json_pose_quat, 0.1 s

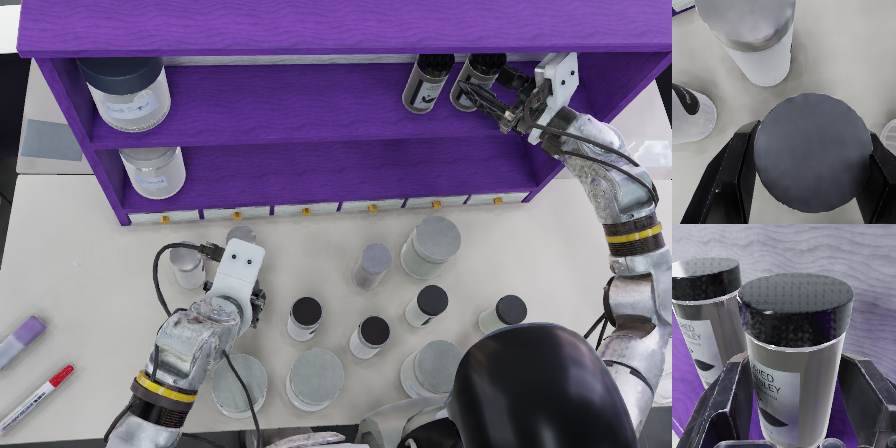R 445 -109 290, 75 65 -15, 66 -76 -1, 42. L 255 196 67, 52 -23 -82, -39 -92 1, 43. Camera 13 201 859, 38 -17 -91, -12 -98 13
{"right": {"position": [0.445, -0.109, 0.290], "rotation": [0.232, -0.710, -0.262, -0.611], "gripper": 0.042}, "left": {"position": [0.255, 0.196, 0.067], "rotation": [0.063, 0.935, -0.191, 0.292], "gripper": 0.043}}

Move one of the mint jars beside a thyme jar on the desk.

{"right": {"rotation": [0.231, -0.710, -0.262, -0.611], "gripper": 0.000}, "left": {"position": [0.255, 0.197, 0.066], "rotation": [0.061, 0.936, -0.190, 0.290], "gripper": 0.000}}
